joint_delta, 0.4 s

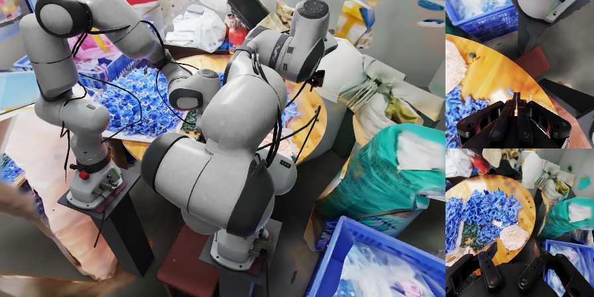R joints -4 -64 -8 -161 -1 127 -10, 354 -358 408, 50 3 -87, 1 -100 -2, 88. L joints 2 5 -61 -146 1 147 62, 219 -81 107, -8 -1 -100, -85 52 7, 4. Camera -492 -427 920, 66 26 -71, 37 -93 0

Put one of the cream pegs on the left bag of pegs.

L388212624283149505683496
